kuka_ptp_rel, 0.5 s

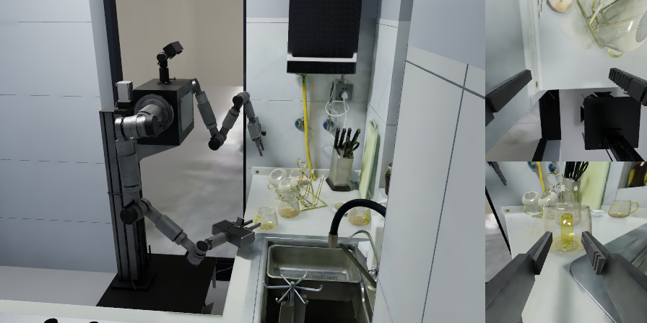R joints 96 -87 -72 -52 96 74 -121, 401 -184 55, 57 81 -8, 82 -58 -1, 35. L joints -109 -85 107 -133 -9 132 -22, 396 391 183, 30 -2 -95, -2 -100 2, 92. Camera 514 -1778 916, -10 93 -34, 99 10 0

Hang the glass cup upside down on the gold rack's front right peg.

R: PTP_REL {A1 0.41, A2 -0.10, A3 0.01, A4 0.44, A5 -0.27, A6 -0.14, A7 -0.23}
R: GRIP(0.0)
